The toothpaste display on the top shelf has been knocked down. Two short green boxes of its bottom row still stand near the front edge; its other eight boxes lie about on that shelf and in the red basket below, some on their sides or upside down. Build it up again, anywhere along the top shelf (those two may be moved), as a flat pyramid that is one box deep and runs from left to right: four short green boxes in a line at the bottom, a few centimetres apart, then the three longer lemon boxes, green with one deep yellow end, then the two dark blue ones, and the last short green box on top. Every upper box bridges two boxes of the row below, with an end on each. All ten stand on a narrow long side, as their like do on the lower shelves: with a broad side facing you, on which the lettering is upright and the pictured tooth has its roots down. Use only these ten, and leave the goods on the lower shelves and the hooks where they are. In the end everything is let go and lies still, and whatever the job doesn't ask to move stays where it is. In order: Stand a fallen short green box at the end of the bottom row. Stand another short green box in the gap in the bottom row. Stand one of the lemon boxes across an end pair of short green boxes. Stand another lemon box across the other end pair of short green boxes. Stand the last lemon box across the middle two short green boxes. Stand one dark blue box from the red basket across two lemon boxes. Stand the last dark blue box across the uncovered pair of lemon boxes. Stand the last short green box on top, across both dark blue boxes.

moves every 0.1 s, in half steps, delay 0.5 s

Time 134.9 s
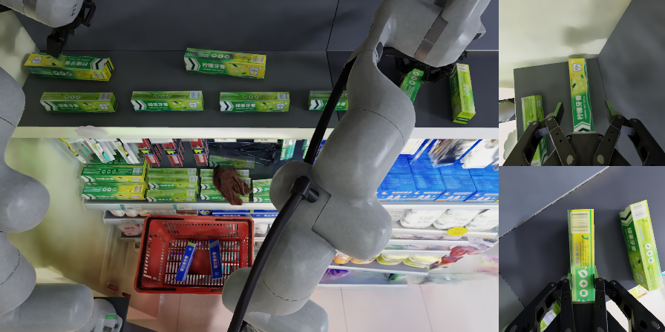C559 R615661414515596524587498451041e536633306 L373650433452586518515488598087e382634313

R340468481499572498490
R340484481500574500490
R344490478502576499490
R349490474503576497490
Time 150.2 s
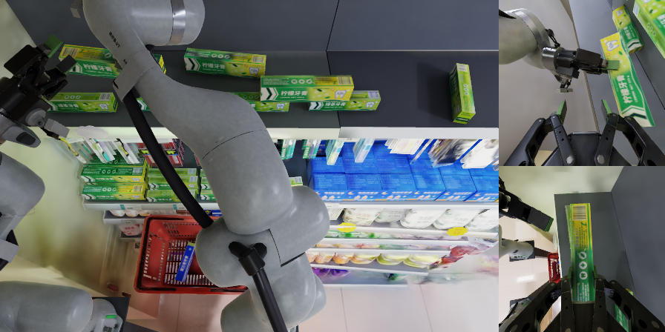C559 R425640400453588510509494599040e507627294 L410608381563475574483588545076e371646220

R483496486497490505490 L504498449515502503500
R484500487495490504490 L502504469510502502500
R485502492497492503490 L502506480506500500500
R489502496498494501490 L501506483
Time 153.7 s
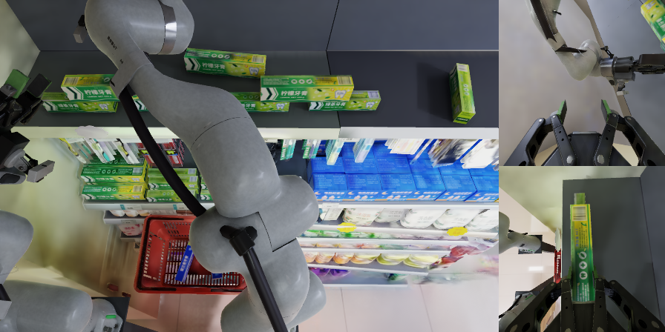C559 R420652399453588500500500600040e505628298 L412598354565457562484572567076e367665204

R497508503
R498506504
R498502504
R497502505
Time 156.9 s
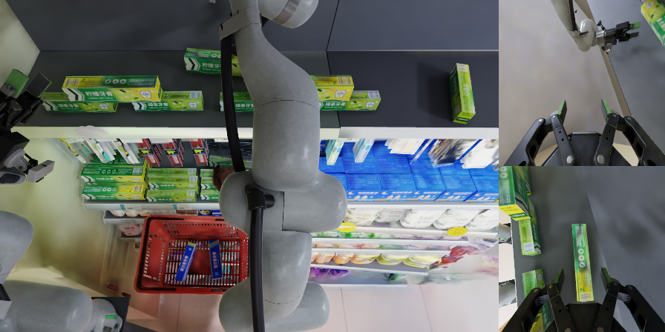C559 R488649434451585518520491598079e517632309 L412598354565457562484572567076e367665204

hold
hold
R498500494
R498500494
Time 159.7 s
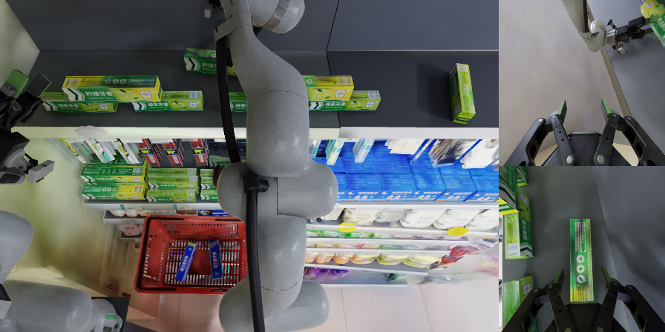C559 R483664436451587506514501599078e515636317 L412598354565457562484572567076e367665204

R503500495500500500460
R503500497500500500460
hold
hold
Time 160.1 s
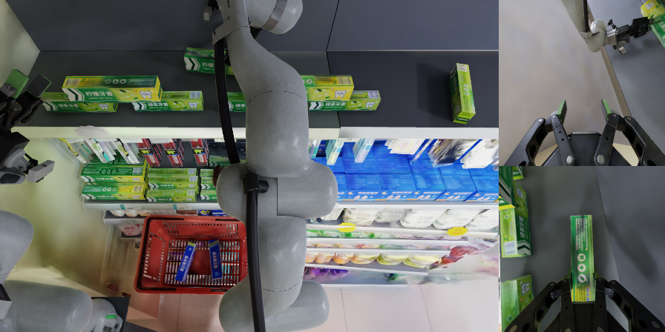C559 R483665435454588506514500599041e515636316 L412598354565457562484572567076e367665204

hold
hold
hold
hold
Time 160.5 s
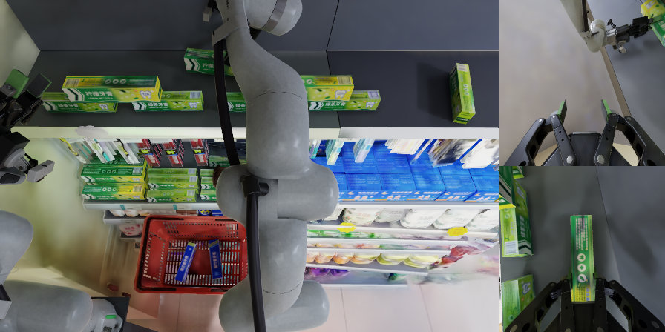C559 R483665435454589506514500599040e515635315 L412598354565457562484572567076e367665204

hold
hold
R504484505501502502490 L510516502501502507510
R505470506504502502490 L520532504502504514510
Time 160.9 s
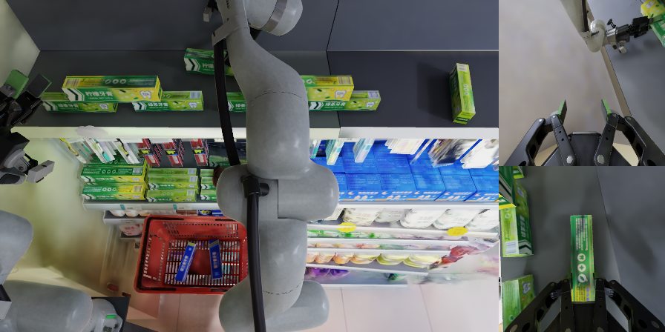C559 R483665435454589506514500599040e515635315 L412598354565457562484572567076e367665204

R504442502508502506490 L545570509503510529510
R500416500512502508490 L570604511502516543500
R471386472512498514490 L587638513503524556500
R442370444511494517490 L595658516503528563500
R416356417507490520490 L594668517506534566500
R402350400505488522490 L588672520506536566500
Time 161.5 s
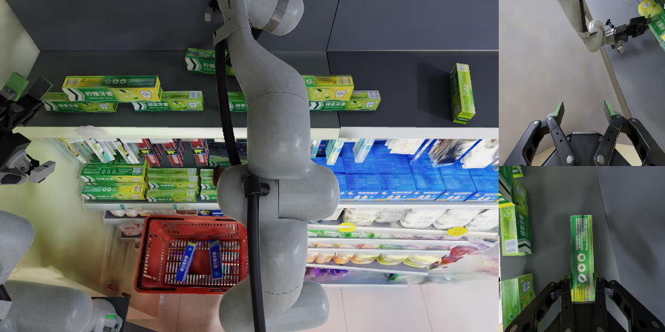C559 R485665435454589507514500599040e515635315 L413601355566458562481571568086e367665204

R417364384500490518490 L582676519503540566500
R436380376496492514490 L578678518503542566500e465406582
R467424375493494504490 L573680512505544564500e471402590
R487462377489494496490 L570682508505546561500
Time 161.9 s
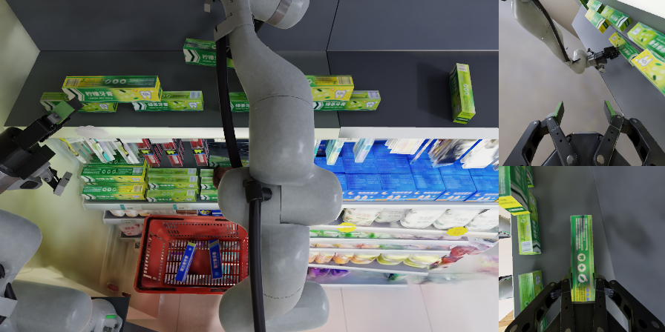C559 R482651430451587511511494599040e515633310 L425622355581478554469562572086e366663206

R499498403488494492490 L565686502504546560500
R509522427487496488490 L560688499505546559500
R503522458491498492490 L554690493504546557500
R497512479495500497490 L551692488505548556500
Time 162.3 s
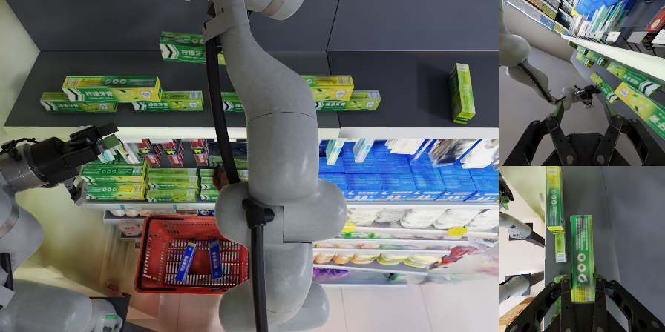C559 R474635412448585507504494600040e515629301 L435648356592504539464547580086e363655212

R494502492 L548694483505548556500
R493494495 L547696478507550554500
R493490495 L543696477506550553500
R493488495 L539696475507548552500
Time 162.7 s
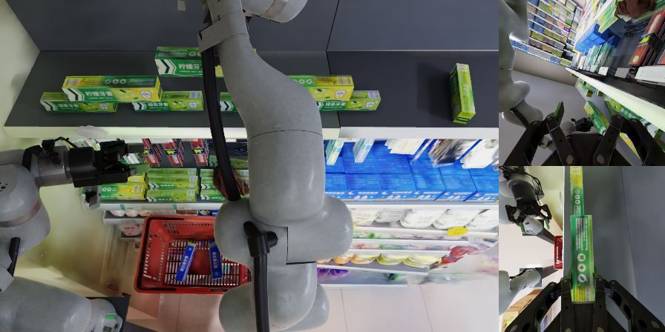C559 R476636400453588500500500600040e516627295 L443674355594528522469534589086e362644223

R495488497 L535696476509548550500
R496490498 L532696473510550549500
R501494502 L529698470510552549500
R501496504 L528698468510552549500
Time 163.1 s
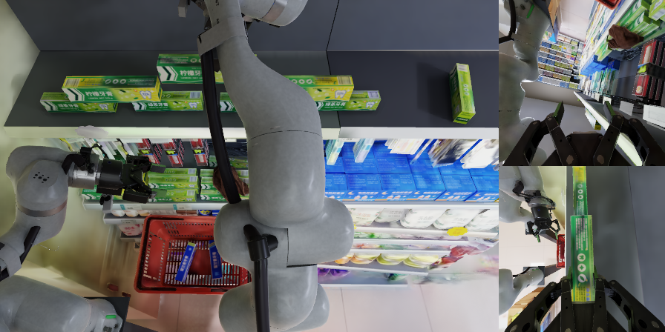C559 R476638399453588499500501600040e516626294 L449698351588547507480524595086e364636235

R501500504 L528696465510552546500
R500500506 L528694465511554543500
R498500504 L527694464511556541500
R498500504 L527696464510556539500
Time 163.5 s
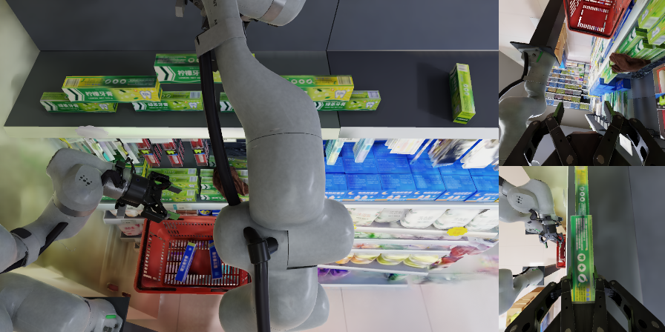C559 R475636398453588499499500600040e516626293 L453725346575566493496515599086e370629250

R497500503 L527698464510558536500
R498500504 L529700463510558533500
L530702464510558531500
L530704464511558528500
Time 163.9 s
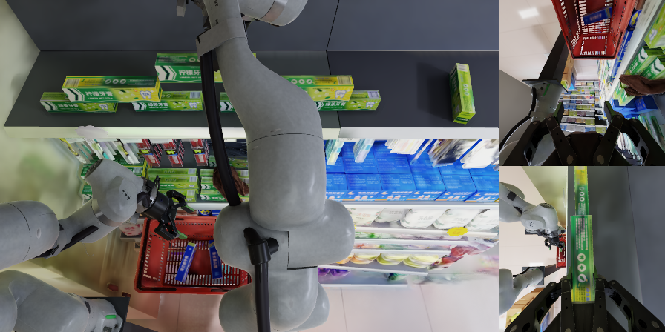C559 R475636398453588500500500600040e516626293 L455755339554583484518507598086e380625271

L530708467511558522500
L529710470510558518500
L528712474509558516500
L526716478508556512500
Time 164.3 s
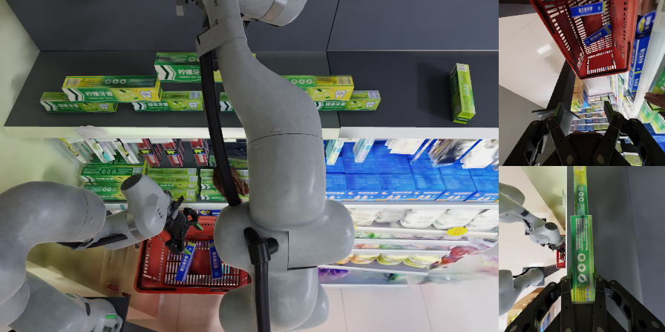C559 R475636398453588500500500600040e516626293 L456781334534592480541505591086e394629292

L524718488508556509500e616690606
L519720494509558508500
L515722508507558505500
L513722518508558504500
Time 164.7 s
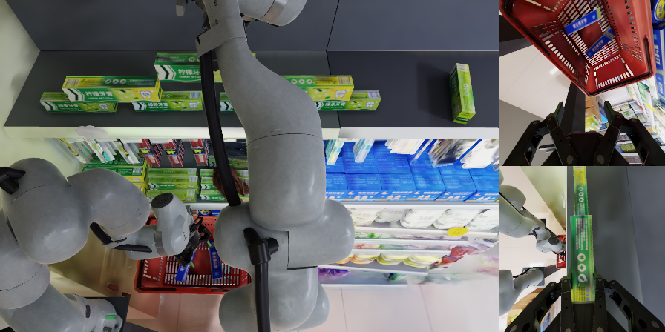C559 R475636398453588500500500600040e516626293 L458807329518596480563504577086e411644312

L512720529507560499500
L510718536509560498500
L508706540507558496500
L506694544506554495500
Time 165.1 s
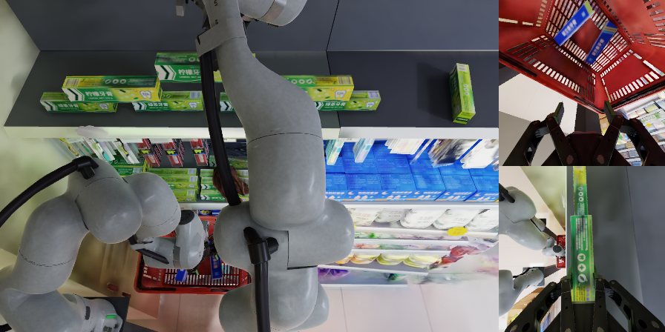C559 R475636399453588500500501600040e516626293 L460834328509598481581504558086e425667325

L506658537505544496500
L502626527502536496500
L501584510499524498500
L497552497497518500500
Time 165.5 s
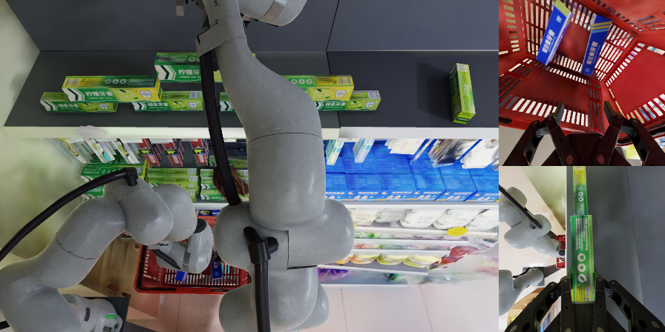C559 R475636399453588500500500600040e516626293 L462861334505598483594501535086e433691331

L495532488496512501500
L493522485495510504500
L490522482495510504500
L489522481495510504500
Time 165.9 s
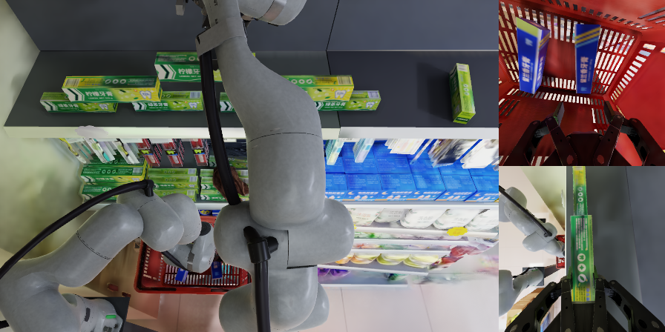C559 R475636399453588500500500600040e516626293 L463879341505599485598498520086e434708332

L489520483497508503500
L492518488
L496512493
L500506497
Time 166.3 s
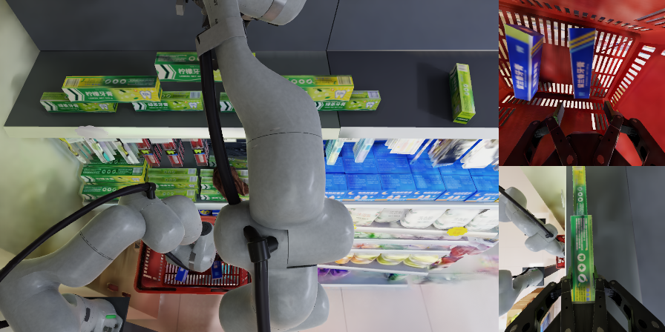C559 R475636399453588500500500600040e516626293 L463880342506599485598497518086e433712332

hold
L503496503
L503496503
L500496503
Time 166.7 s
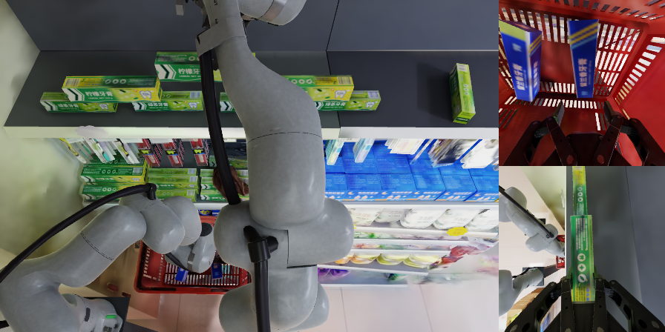C559 R475636399453588500500500600040e516626293 L462882339504598483599498514086e433713332

L498496501
L497496500
L499496498
L499496498
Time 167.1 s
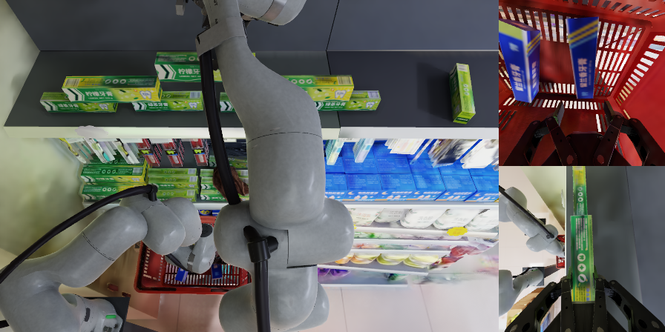C559 R475636399453588500500500600040e516626293 L462883339504599483599498514086e434714332

L499496498
L499496498
R499514498 L500506500
R497526500499500498490 L504514502
R497554500 L504536502
R497578500 L507558502
R499588498 L506578500
R501590492 L506592500
R503576482505496496490 L506590500
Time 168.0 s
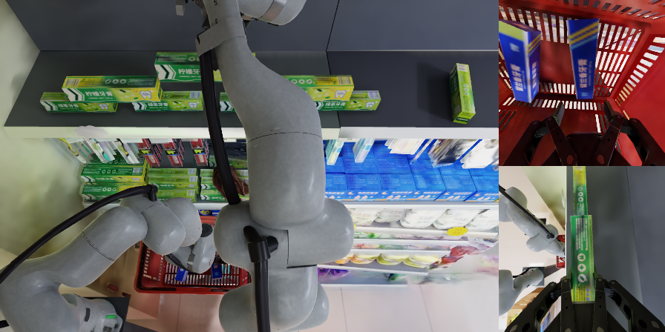C559 R475636399453588499500501600040e516626293 L462883340504599484599498514086e434715332

R505560478505496496490 L507582502
R506540476507496496490 L507568505
R506524479507496496490 L507554505
R506516482507496496490 L507538505
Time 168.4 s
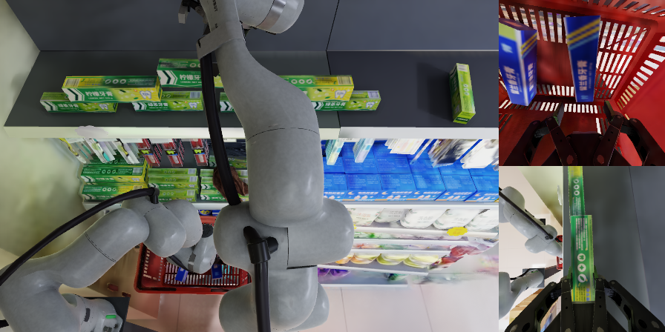C559 R474646402452588497502504600040e516626292 L462889339503598483599499514086e433720331

R506512482507496496490 L507526505
R505512485507496496490 L505518503
R504512486507496496490 L503514503
R504512486505498496525 L503512503501500502460
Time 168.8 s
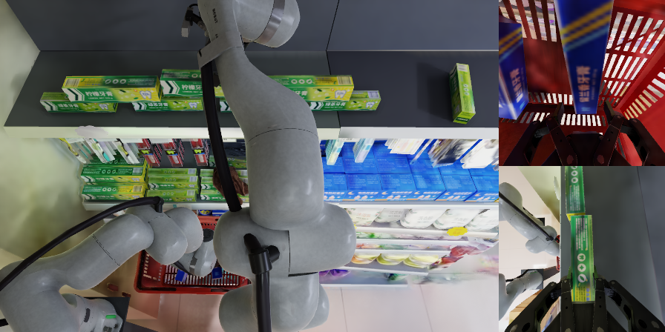C559 R474652401452588497502504600040e516626290 L462898339503599483599499514086e433728329

R501512486503498497525 L501512502501500502460
R501510492500498497525 L501512502501500502460
R500508497499500498518 L500510500500500500460
R500510503499500498506 L500506500500500500460
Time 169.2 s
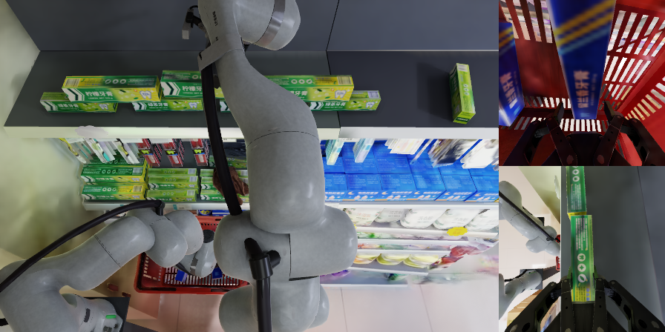C559 R475652400452588498501502600040e516625288 L463900339504599483599498514086e433731328

R500510506 L497506500500500500460
R500508506 L497506500500500500460
R500504506 L497506500500500500460
R500500506 L497506500
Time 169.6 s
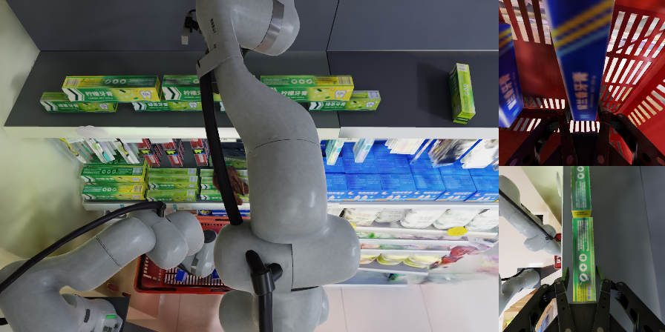C559 R475652398453588500500500600065e516625285 L464900340503599484599499514048e433732327

R500498506 L497506500
R500498506 L497506500
R500498506 L497506500
R500498506 L497506500
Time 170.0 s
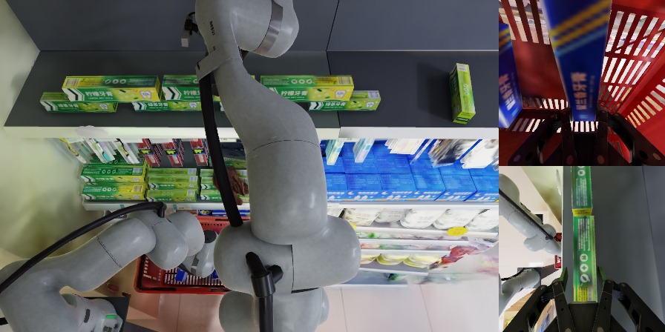C559 R475654398454589499500501600065e516625284 L463900340503599484599499514048e433732327

R500498506 L497506500
R500498506 L497506500
R500498506 L497506500
R501496504 L497506500
R500496503 L497506500
L497506500
L497506500
L497506500
R502500496 L497506500
R502502496 L497506500
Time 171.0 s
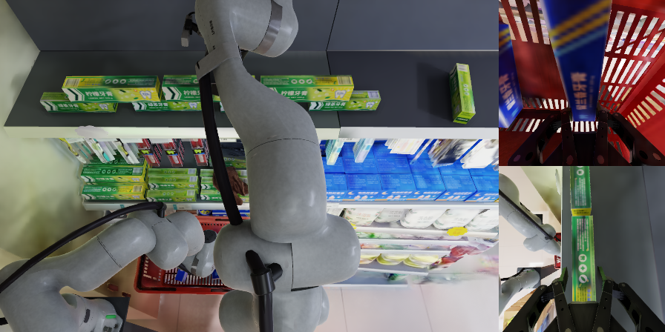C559 R475654399454589499500501600065e516625285 L464900340503599484599499514048e433732327

R502502496 L497506500
R502502496 L497506500
L497506500
L497506500
R504486499 L496490501
R507472499 L494474502
R511452501 L494440490500508500490
R515436505 L494408474501516502490
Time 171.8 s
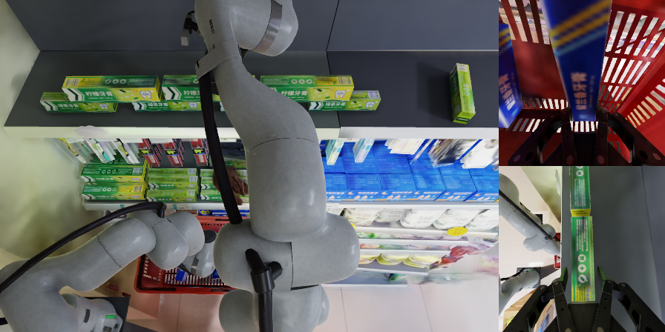C559 R475654399454589499500501600065e516625285 L464900340503599484599499514048e433732327

R516426510498506501500 L496358456501530502490
R516420513496512501500 L502316441500544503490
R507424478486520502500 L503280445497554503490
R500430442479528503500 L498260454497560503490
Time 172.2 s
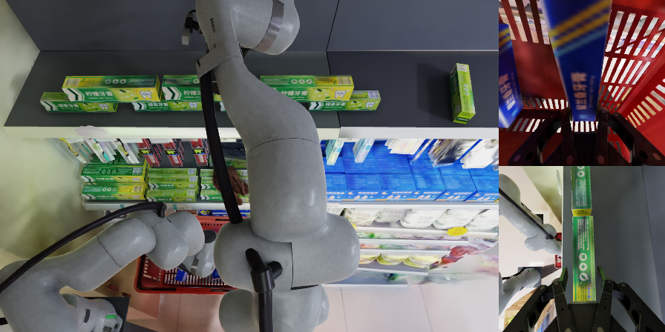C559 R476651398454589499499501600065e516625286 L463900340503599484599499514048e434730327

R491432397470534502505 L487254464498564501490
R488430366467536502505 L474256467498564501490
R485432355469536500500 L468260472498562501490
R480436359473532502500 L467264473500562500490
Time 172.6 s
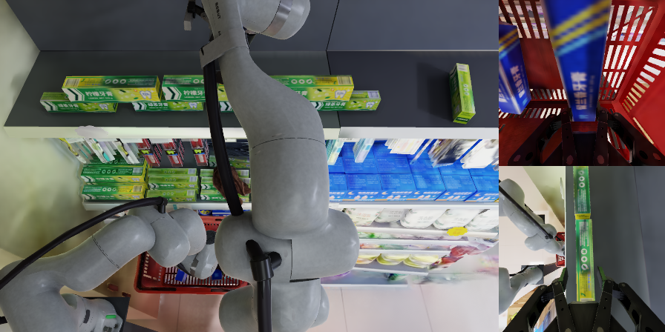C559 R479641397455589499503502600065e517625288 L466887334500599484600499499048e438716326

R476450389480526504500 L467268483502560499490
R475466419484518506500 L469270492503558497490
R475484453488512508500 L469272500505556496490
R475494474492506509500 L468274509506554495490
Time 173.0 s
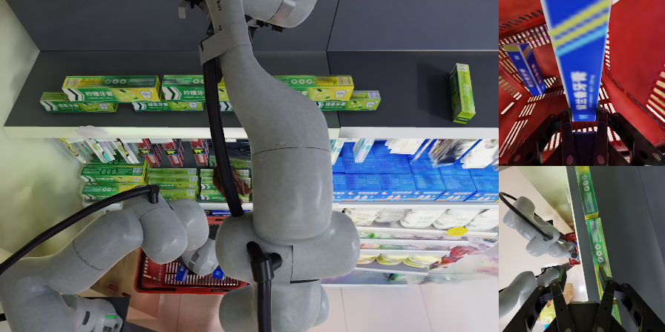C559 R480632382457590492519518597070e517625286 L470857331496599485595499470048e440689321

R474500485495504510500 L468278514509552495490
R476500487495504510500 L467280517512550495490
R476500487495504510500 L469284519515546495490
R476498487495502510500 L472286519517546496490
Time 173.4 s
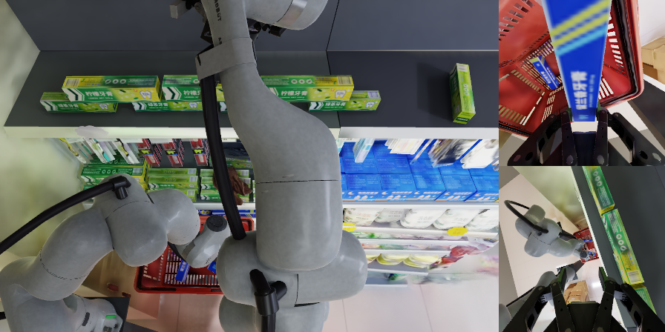C559 R481626368459590489529524592070e518624279 L470829332493599487583499445048e433663313

R481500490498502507500 L471290522520544496490
R488500492 L473294523523542496490
R495498494 L471296525526540496490
R500498497 L470300526530540498490
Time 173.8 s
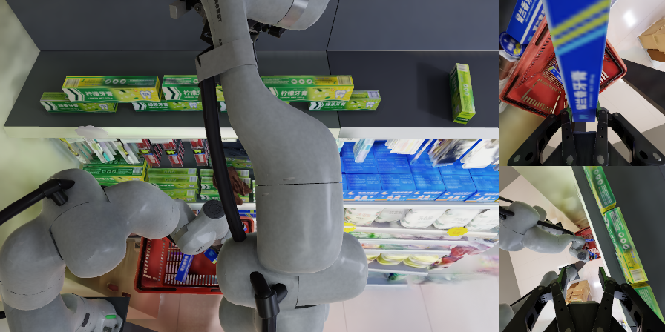C559 R480626368458590489530526592070e518624279 L470800337492600495568501427048e418643302

L470302526534538497490
L470304526538538499490
L471304525540536500490
R500500503 L471306522544536502490
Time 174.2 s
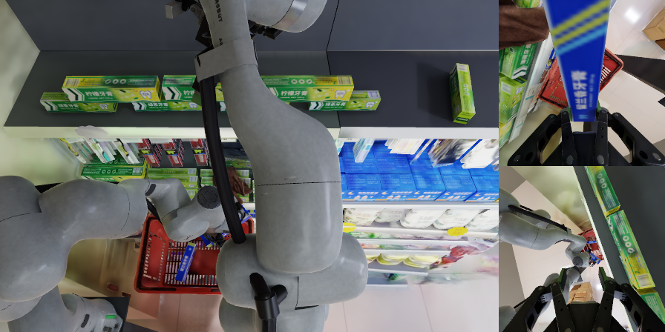C559 R477626367455589487529528591070e518624278 L469772344492599508554511416048e400630290

L471306522546534505490
L470306526551532507490
L468306530552530508490e409518396
L469304534553528510490e422522399
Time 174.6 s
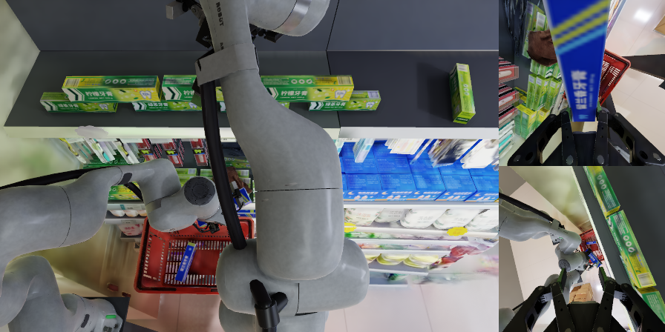C559 R478625366455588488530528591070e518624276 L467744352495596528540528413048e382625279

L469304534554526511490
L468304533556522513490
L468304530557520515490
L468304530557520517490
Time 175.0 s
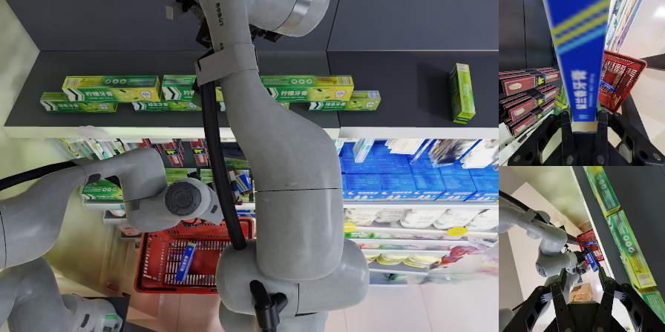C559 R477626366455588488530528591070e518624276 L466720356498588548529546416048e369625270

L468304527558518519490
L468304527557516520490
L467316523554512520490
L468326522549510521490e498522436
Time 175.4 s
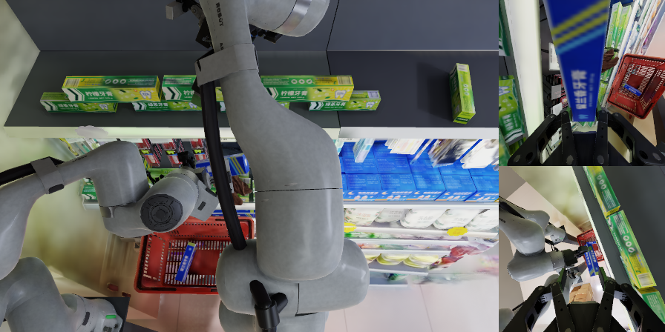C559 R477626366455588488530528591070e518624276 L464689363502569572518571432048e360628258

L475362514540508519490e503518445
L481394508531508515490
L487436500520506514490
L490464495512506511490
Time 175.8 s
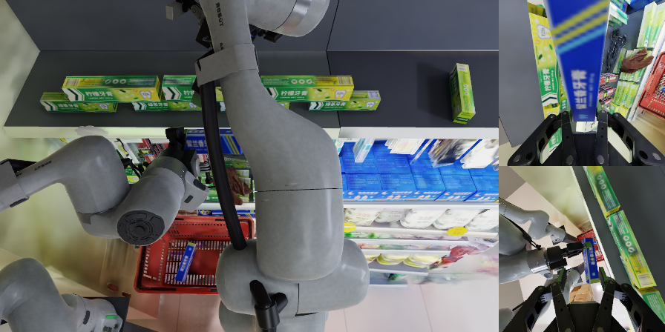C559 R477626366455588488530528591070e518624276 L461661369504547588509588453048e356630252

L494480492508504509490
L494484490506504508490
L494486490506504508490
L494486490506504508490
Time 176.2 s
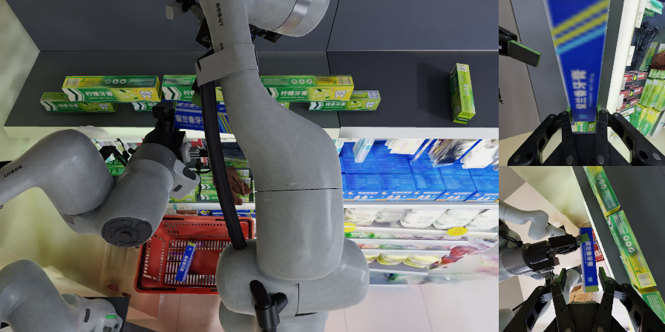C559 R477626366455588488530528591070e518624276 L459645372504533594504594467048e356631248

L492486491506504508490
L492492494504502505490
L492498494
L495506497
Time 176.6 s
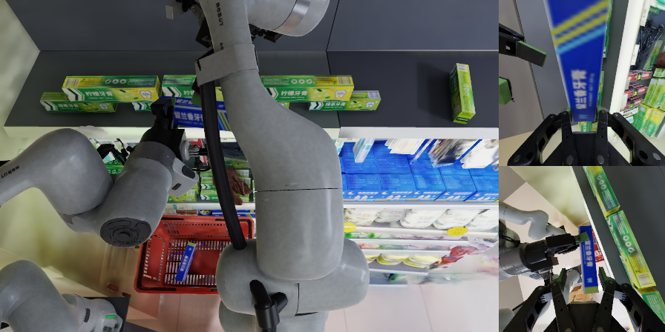C559 R477625366455588488530527591070e518624276 L459643372504531595503595469048e356632247

L497508497
L500506500
hold
hold
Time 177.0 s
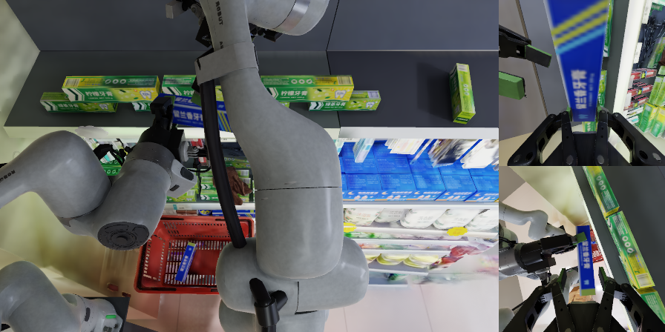C559 R477625367455588489530527591070e518624277 L458640371504528596500596472048e356632245

hold
hold
R497512505497496503500
R494522508494492505500
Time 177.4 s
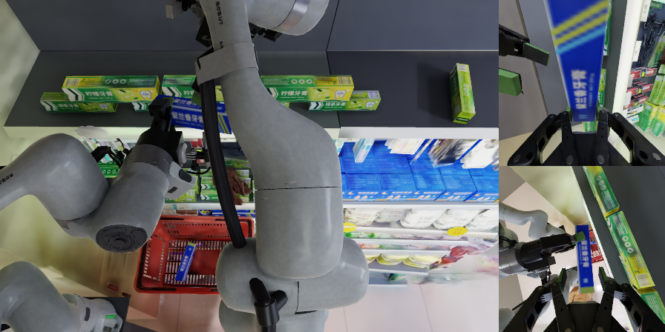C559 R477625367455588488530527591070e518624277 L458641371504529596499596471048e356633244

R481544506494492505500
R472562501494494505500
R466568494
R463568487
R465558480
R472548474
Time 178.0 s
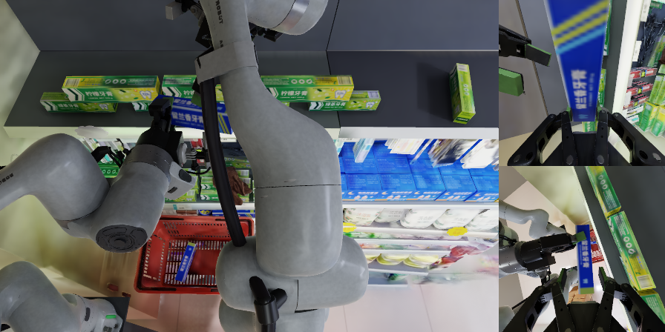C559 R477627367455588487528528592070e517624277 L458641371504529596499596471048e356633244

R482532473504502502500
R489520475506504500500
R494514481506504500500
R495512485506504500500
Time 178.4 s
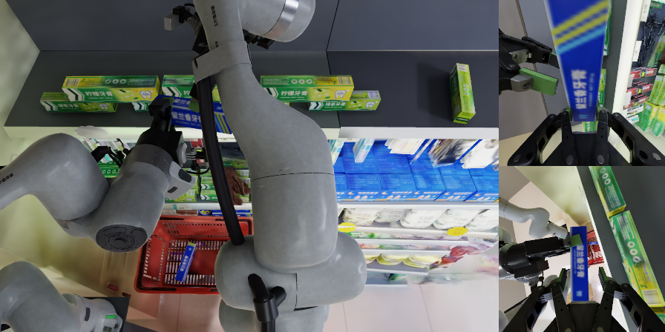C559 R473635369454587482525532591070e517624278 L458641371504529596499596471048e356633244

R497512487506502500460 L503504500
R495514488503502500460 L503504500
R497512487503502500460 L503504500
R498512488502502499460 L503504500
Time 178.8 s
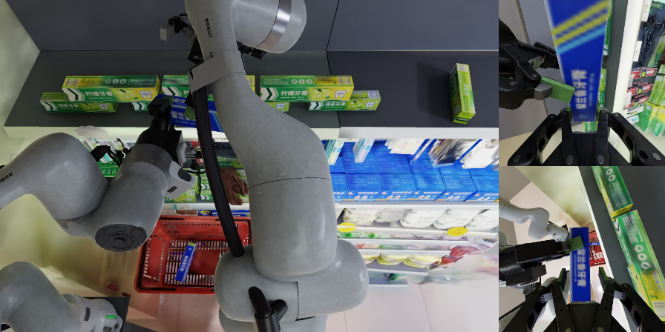C559 R471638367454587482525532591070e517624274 L458641371504528596500596472048e356633244

R499512493500500500463 L503502500
R499510493499500498465
R499508493497498497465
R500506494497498497465
